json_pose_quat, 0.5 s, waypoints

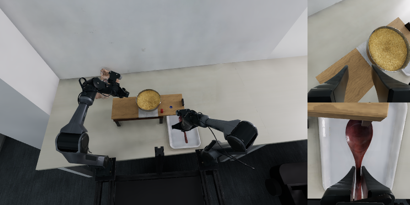R 166 -190 77, 14 -1 -99, 1 -100 1, 9. L 339 145 272, 33 -48 -81, -61 -77 20, 39. Camera -185 5 1000, 52 -2 -86, -9 -100 -3
{"right": {"position": [0.166, -0.190, 0.077], "rotation": [0.005, 0.998, 0.004, 0.069], "gripper": 0.009}, "left": {"position": [0.339, 0.145, 0.272], "rotation": [0.188, 0.908, -0.286, 0.242], "gripper": 0.039}}

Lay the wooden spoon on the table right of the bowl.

{"right": {"position": [0.126, -0.183, 0.092], "rotation": [0.002, 0.998, 0.004, 0.068], "gripper": 0.000}, "left": {"rotation": [0.183, 0.910, -0.283, 0.243], "gripper": 0.040}}
